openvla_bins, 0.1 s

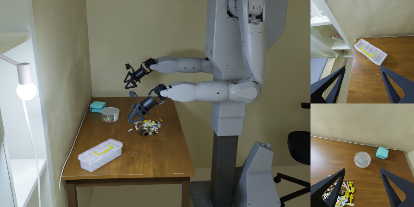R -190 -125 2179, -79 59 19, -14 -47 87, 89. L -125 76 1659, -77 64 6, -10 -21 97, 89. Base. Camera 885, 0 -94 -34

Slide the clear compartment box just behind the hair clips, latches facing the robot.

128 128 128 128 128 128 252 128 128 128 128 128 128 252 131 126 128
